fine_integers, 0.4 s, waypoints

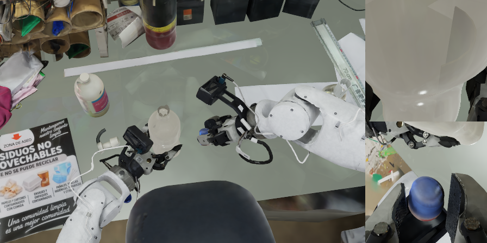R 426 -95 250, 18 68 -71, 62 -64 -45, 34. L 487 -9 119, 64 -76 -10, -77 -64 0, 77. Camera 60 10 1230, 38 -6 -92, -14 -99 0
42550,-9493,24978,-23164,-7318,-5384,3354,48655,-933,11871,18009,-8460,16233,7654

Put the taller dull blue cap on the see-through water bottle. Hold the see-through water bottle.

42557,-9137,25823,-19989,-14857,-8649,0,48639,-937,11863,17999,-8459,16242,3617
